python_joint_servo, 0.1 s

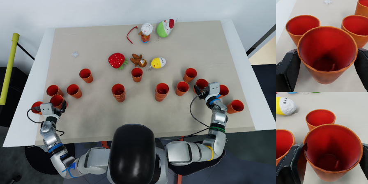R joints -12 -61 -9 22 49 15 36, 326 -374 97, 92 14 -36, 16 -99 1, 67. L joints 12 52 43 10 -36 22 -31, 298 404 88, 93 1 -37, 0 -100 -1, 66. Camera 2 1 872, 38 -3 -93, -9 -100 0
right.servo_j([-0.205, -1.064, -0.149, 0.376, 0.861, 0.270, 0.630])
right.gripper.move(0.067)
left.servo_j([0.217, 0.910, 0.747, 0.179, -0.628, 0.383, -0.545])
left.gripper.move(0.066)

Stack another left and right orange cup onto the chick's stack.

right.servo_j([-0.366, -1.228, -0.121, 0.348, 0.929, 0.433, 0.821])
right.gripper.move(0.055)
left.servo_j([0.273, 0.986, 0.866, -0.041, -0.762, 0.614, -0.499])
left.gripper.move(0.055)
